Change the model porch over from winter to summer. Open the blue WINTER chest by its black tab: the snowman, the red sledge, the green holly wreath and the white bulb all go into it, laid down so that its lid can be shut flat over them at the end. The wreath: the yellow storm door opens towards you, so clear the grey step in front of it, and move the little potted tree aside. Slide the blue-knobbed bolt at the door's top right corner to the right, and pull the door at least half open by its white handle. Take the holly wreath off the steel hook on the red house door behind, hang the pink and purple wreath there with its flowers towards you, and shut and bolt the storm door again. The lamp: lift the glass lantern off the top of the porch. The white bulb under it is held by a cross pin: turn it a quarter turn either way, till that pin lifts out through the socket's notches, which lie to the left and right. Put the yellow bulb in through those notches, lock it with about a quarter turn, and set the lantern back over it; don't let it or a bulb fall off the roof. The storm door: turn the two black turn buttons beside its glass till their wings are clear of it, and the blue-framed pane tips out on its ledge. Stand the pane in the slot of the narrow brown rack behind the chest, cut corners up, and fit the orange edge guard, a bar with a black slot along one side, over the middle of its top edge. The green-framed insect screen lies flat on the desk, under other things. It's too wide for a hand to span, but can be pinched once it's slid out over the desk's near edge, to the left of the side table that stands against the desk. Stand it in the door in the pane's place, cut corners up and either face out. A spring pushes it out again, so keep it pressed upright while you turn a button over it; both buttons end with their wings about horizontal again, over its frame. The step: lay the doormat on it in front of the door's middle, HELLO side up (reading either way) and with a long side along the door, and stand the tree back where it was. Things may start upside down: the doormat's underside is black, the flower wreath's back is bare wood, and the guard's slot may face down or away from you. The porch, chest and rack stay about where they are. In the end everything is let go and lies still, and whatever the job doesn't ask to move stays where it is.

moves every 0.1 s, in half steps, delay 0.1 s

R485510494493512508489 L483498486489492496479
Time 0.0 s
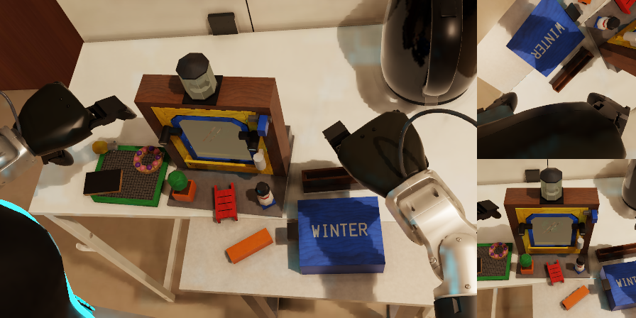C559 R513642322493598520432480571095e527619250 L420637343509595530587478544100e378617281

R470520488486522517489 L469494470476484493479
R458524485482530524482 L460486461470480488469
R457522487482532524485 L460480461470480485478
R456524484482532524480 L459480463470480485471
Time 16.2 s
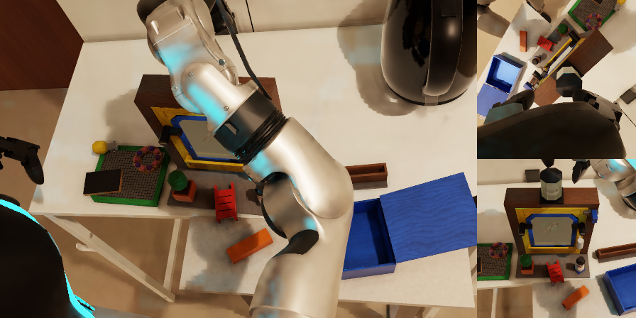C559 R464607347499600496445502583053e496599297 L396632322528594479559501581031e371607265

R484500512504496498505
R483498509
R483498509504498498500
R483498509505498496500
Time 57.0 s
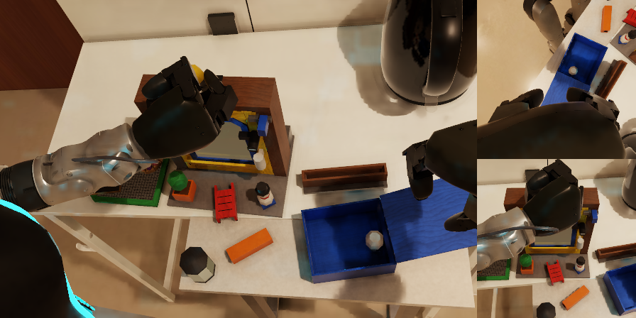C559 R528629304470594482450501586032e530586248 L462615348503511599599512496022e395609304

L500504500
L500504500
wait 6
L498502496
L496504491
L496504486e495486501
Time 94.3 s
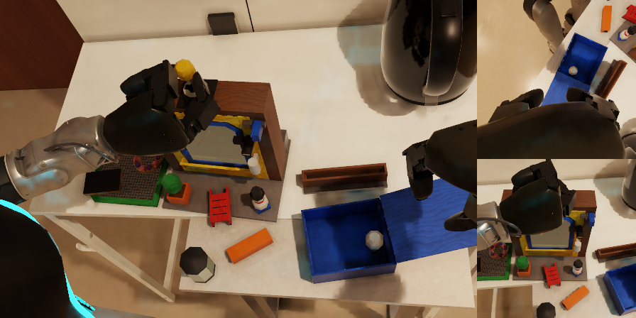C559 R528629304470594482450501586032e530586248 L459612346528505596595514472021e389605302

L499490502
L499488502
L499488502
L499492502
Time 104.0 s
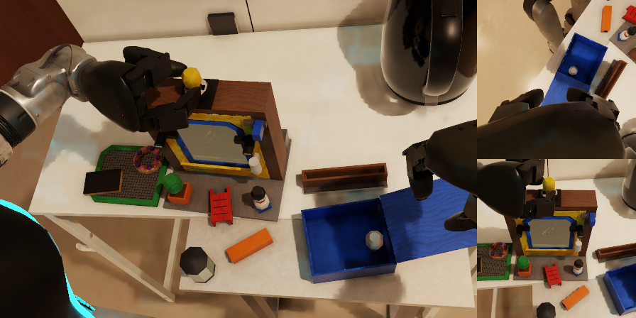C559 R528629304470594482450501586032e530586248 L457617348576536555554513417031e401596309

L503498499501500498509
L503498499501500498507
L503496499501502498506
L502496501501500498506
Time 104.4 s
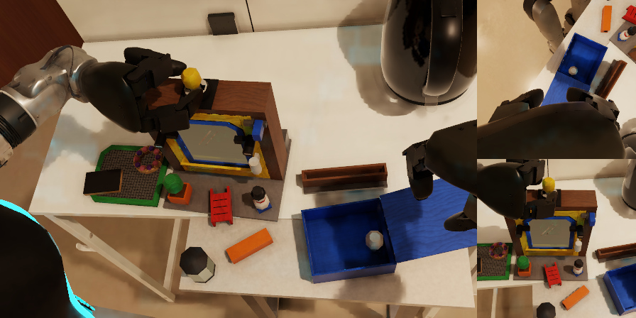C559 R528629304470594482450501586032e530586248 L458618348575536555554513417034e401596309

L500496500501500498506
L503496499501486498505
L503496499501470498505
L505494496499460497505
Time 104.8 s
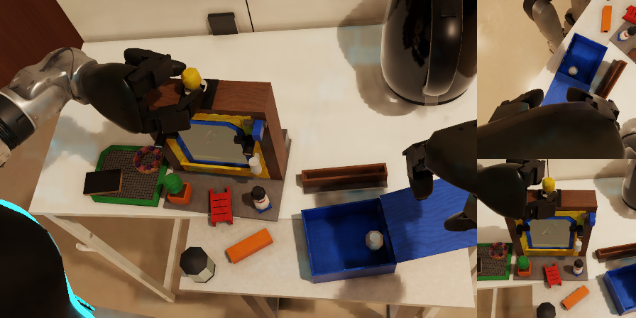C559 R528629304470594482450501586032e530586248 L458618347571536561560514421035e399596308

L507496495499458497505
L507496495499458497505
L507494495499458497505
L507492495499456497505
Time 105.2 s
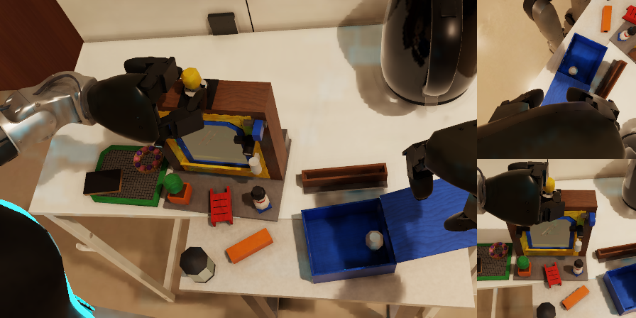C559 R528629304470594482450501586032e530586248 L458618347553536577579514440035e393596305

L506492497499456497505
L506492497500458496505
L505492499502458497505
L505492499502458497505
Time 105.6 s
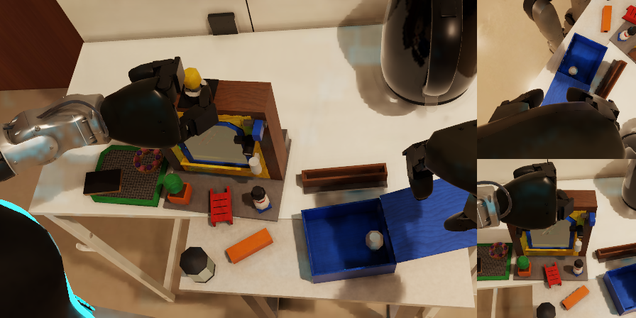C559 R528629304470594482450501586032e530586248 L459618346529536589592515463036e391596304

L506492497502456497505
L506492497501472498505
L504492498502488497505
L503492499503498499505
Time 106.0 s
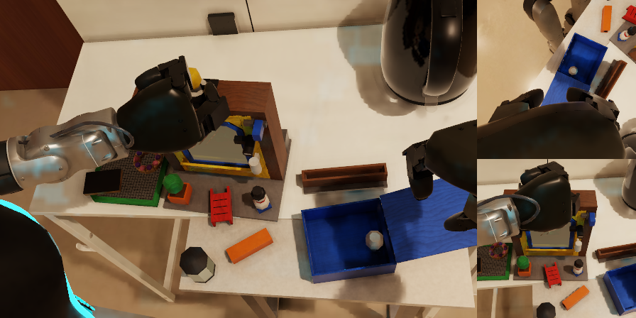C559 R528629304470594482450501586032e530586248 L459619346511536592597515482036e392597305

L505490499
L505492499
L505492499
L505494499
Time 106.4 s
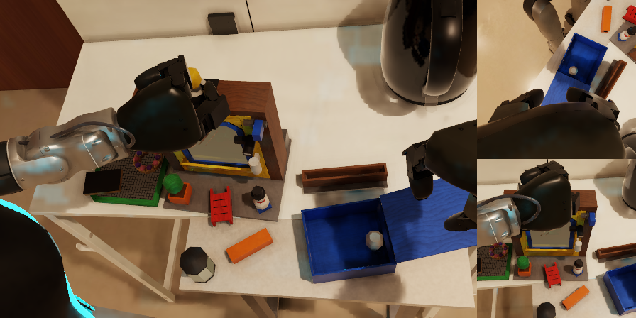C559 R528629304470594482450501586032e530586248 L460618346511536593597514482036e393597305

L503494499
hold
hold
hold
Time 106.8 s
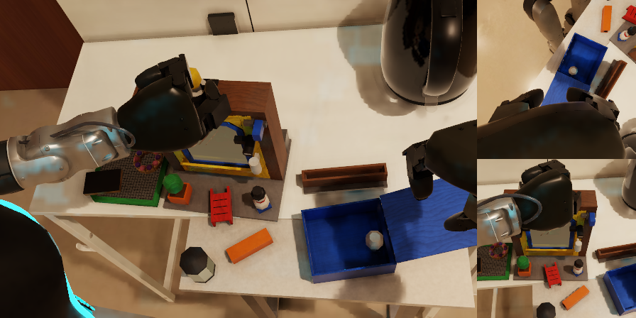C559 R528629304470594482450501586032e530586248 L460618346512535593597514482036e393597305

hold
L500500500500500500462
L499500502500500500462
L500500500500500500475
L499502502500500500483
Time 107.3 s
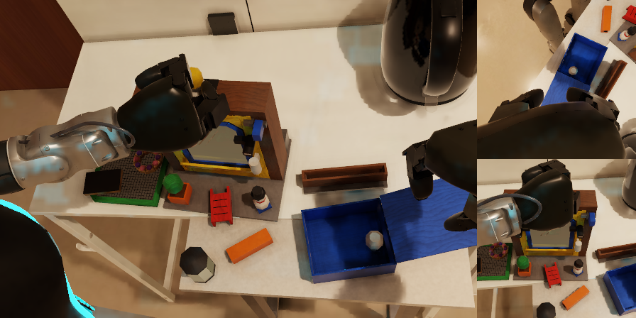C559 R528629304470594482450501586032e530586248 L460617346512535593597514482021e393597305

L499500502500500500483
L499500502500500500483
L499502502500514500490
L497502501500528500490
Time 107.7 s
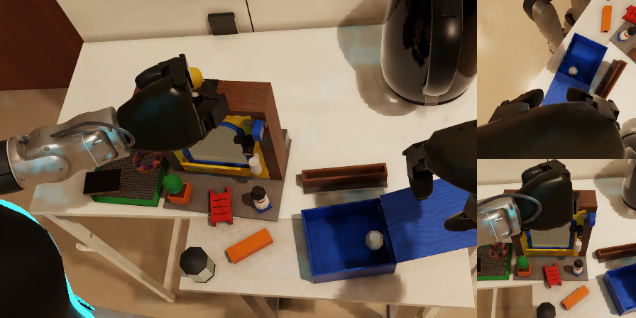C559 R528629304470594482450501586032e530586248 L460617346515535593597514479021e392597305

L497500501498538499490
L499500502498540499490
L499502502497542498490
L499502502497542498490
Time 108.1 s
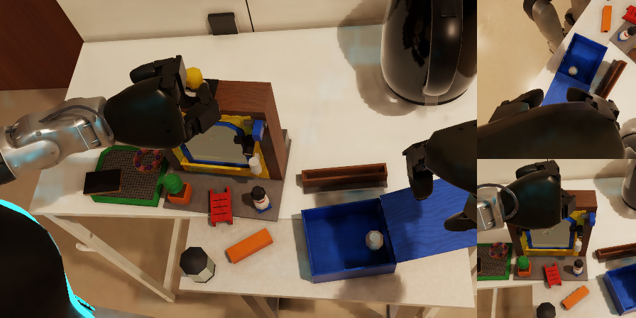C559 R528629304470594482450501586032e530586248 L459617346537535586589514456021e392596304

L501502503498542499490
L500502504498540499490
L500502504499540502490
L500502504499540502490
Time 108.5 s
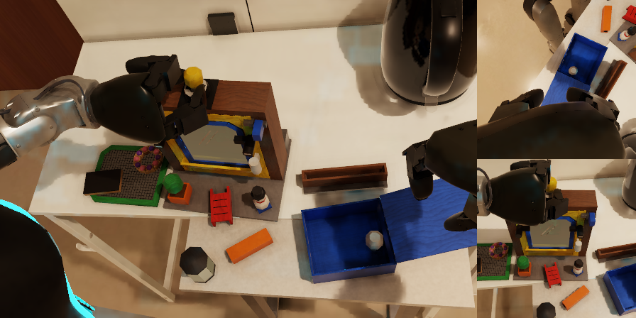C559 R528629304470594482450501586032e530586248 L459617347558535573574513434021e394596306

L500502504499540502490
L499502506498538499490
L500502504498524499490
L500502504500510500490
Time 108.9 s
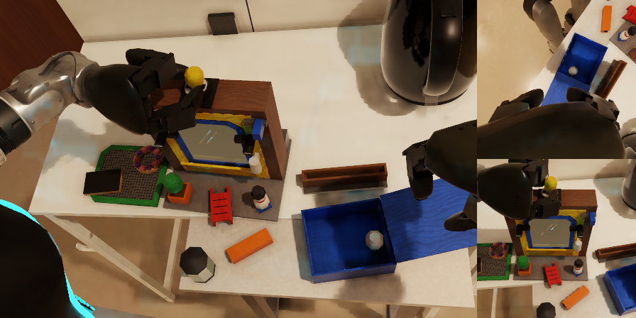C559 R528629304470594482450501586032e530586248 L459617347574535557557513419021e399596309

hold
hold
L502502504
L502502504
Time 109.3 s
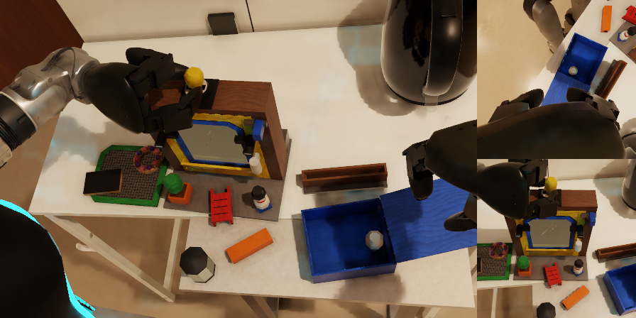C559 R528629304470594482450501586032e530586248 L459617347575535556555513418021e401596309

hold
hold
hold
hold
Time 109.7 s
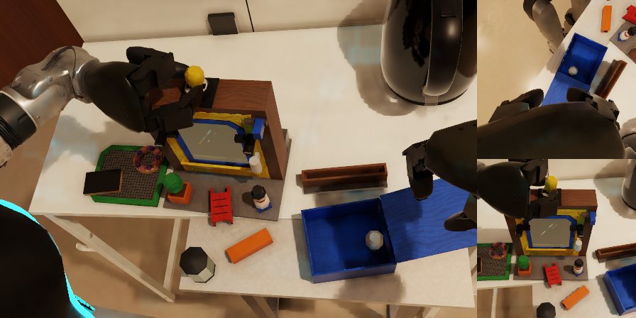C559 R528629304470594482450501586032e530586248 L459617348575534557556514418021e401596309

hold
hold
L498502496
L493500496
L493500496497500501526
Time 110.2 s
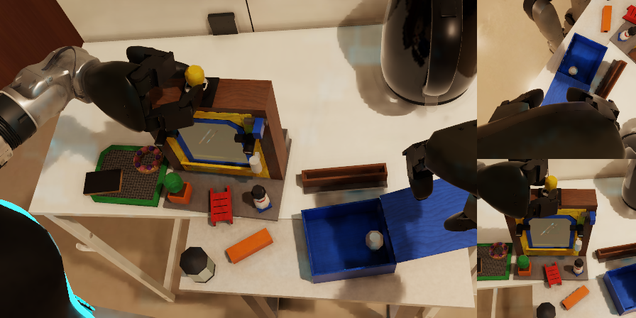C559 R528629304470594482450501586032e530586248 L459617348575534557556513418021e401596309

L494500499497500501526
L494500499498500499519
L495498497500500500513
L497498498501500498510
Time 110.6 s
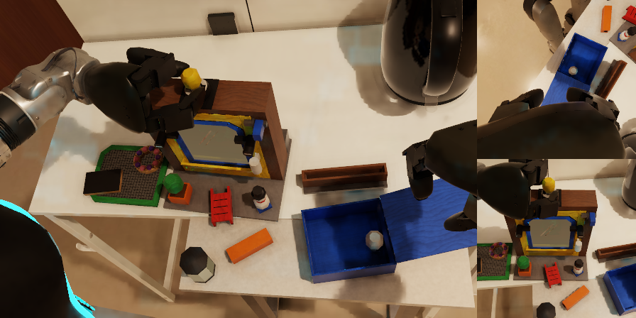C559 R528629304470594482450501586032e530586248 L459618348573536558557513419032e400596309

L494496499501500498508
L496496500501500498506
L498496499501502498506
L498498499500500500506
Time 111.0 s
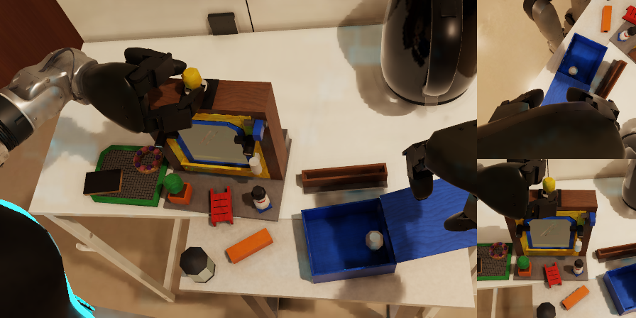C559 R528629304470594482450501586032e530586248 L458618348573535558557513419035e400596309

L500498500500500500505
L501500498500500500505
L500500500500500500505
L500500500500500500505
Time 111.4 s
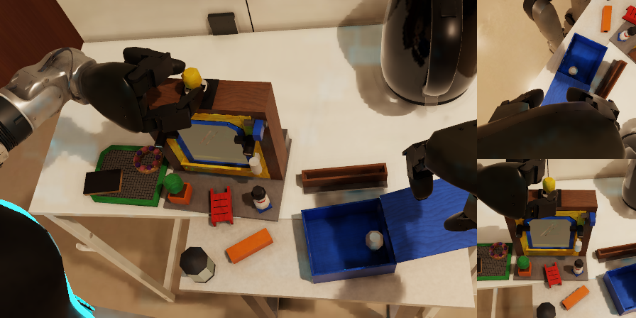C559 R528629304470594482450501586032e530586248 L458617348574535558557513419035e398595308

R470508504504488498508 L484490488500500500505
R441516506507476495508 L467478474500500500505
R442518504507474495505 L470478471498502499505
R440518505508472493510 L476488473489498498496
R433520508511470493510 L475496476485490498500
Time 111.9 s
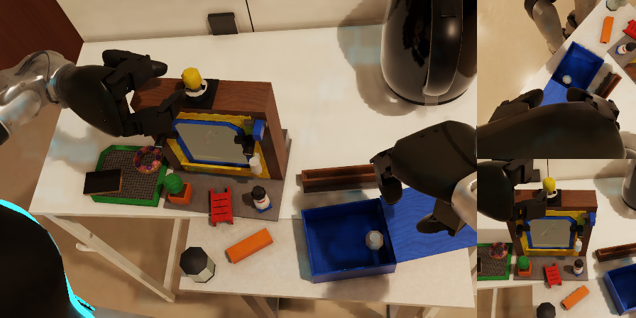C559 R520632305475595482439499579033e530586248 L452614344573536558558512419035e393593305

R440518507508474493509 L476498482485490498500
R439518506508474493512 L480502482480486498500
R433520508511472493511 L478508485474482497500
R441516506510474494509 L477508487476482498500
